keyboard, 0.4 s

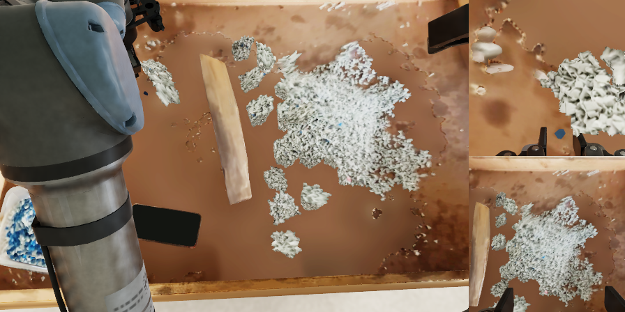R 292 334 333, -3 87 49, 100 -1 8, 88. L -233 751 629, 0 100 0, 49 0 -87, 29. Camera 767, 3 89 46, 100 -3 0

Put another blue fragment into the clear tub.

L> x28
